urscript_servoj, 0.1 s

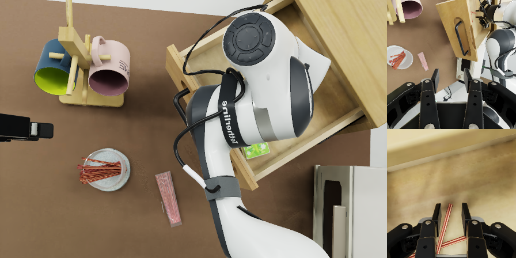R joints 10 39 -6 -60 -25 103 84, 778 -401 237, 18 -47 -87, -95 -32 -3, 29. L joints -5 8 -15 -87 -46 107 -10, 594 40 419, 4 -76 -65, 5 -65 76, 45. Camera 553 -140 1010, 10 -8 -99, 5 -99 9
servoj([0.1702, 0.6808, -0.0970, -1.0473, -0.4421, 1.8036, 1.4582]) # right
rq_move(170) # right
servoj([-0.0952, 0.1457, -0.2587, -1.5209, -0.8110, 1.8703, -0.1660]) # left
rq_move(125) # left

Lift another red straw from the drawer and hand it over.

servoj([0.1692, 0.6727, -0.0956, -1.0906, -0.4457, 1.8495, 1.4766]) # right
rq_move(178) # right
